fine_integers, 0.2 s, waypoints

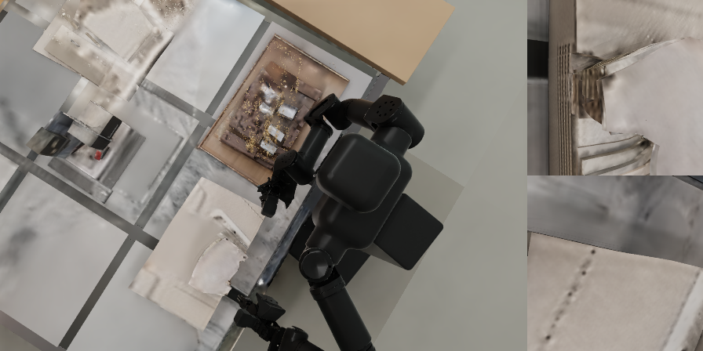R 199 160 74, -1 52 -85, 97 22 12, 0. L 72 525 121, 65 4 -76, 6 -100 0, 0. Camera 203 180 1386, 5 -9 -99, -84 -54 1
19903,16034,7400,-16679,-21691,-5953,0,7249,52478,12093,-29271,-817,-10789,0

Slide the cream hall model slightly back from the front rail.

19635,16443,7490,-16687,-21742,-5826,0,7232,52450,12068,-29260,-826,-10808,0
